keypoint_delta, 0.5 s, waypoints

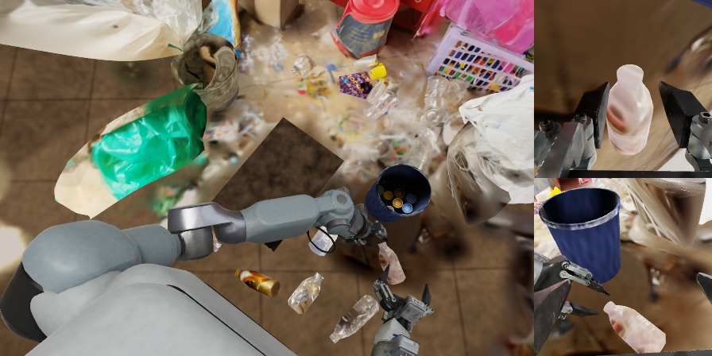R 357 974 31, 42 44 79, 88 0 -47, 101. L 343 1142 132, 60 78 -18, 80 -54 27, 41. Camera 1193, 0 96 28, 100 0 0

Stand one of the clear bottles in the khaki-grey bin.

R500500500500500500500500500 L515523495495505498502499501
